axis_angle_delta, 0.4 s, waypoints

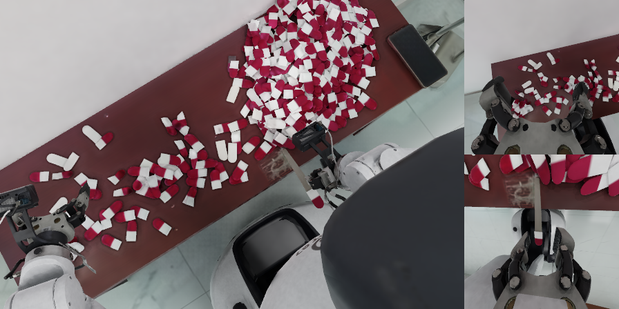R 207 -147 60, 23 17 -96, 1 -99 -17, 48. L 451 354 215, 78 -19 -59, -23 -97 1, 120. Camera 210 90 1037, 15 -9 -98, -53 -85 0

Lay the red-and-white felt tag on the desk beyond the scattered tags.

right position: -2.7 2.1 -1.8; rotation: 0.11 0.99 -0.10 2.7; gripper: 4.6
